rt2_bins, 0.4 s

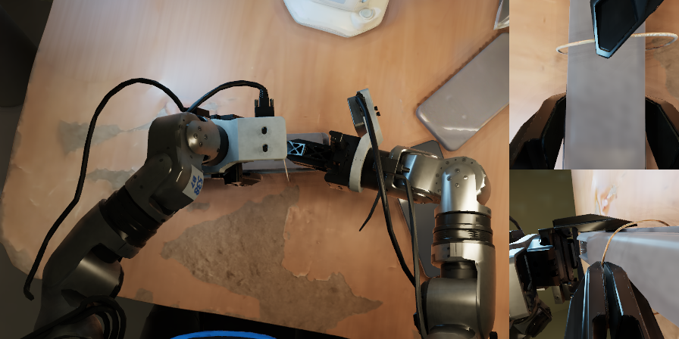R 279 -55 62, 27 91 -32, -13 -30 -94, 2. L 277 -19 22, 2 -52 -85, -100 -3 0, 52. Camera 150 0 861, 13 -2 -99, -1 -100 2

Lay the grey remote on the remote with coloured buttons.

0 128 128 128 128 128 128 255 128 128 128 128 128 128 138
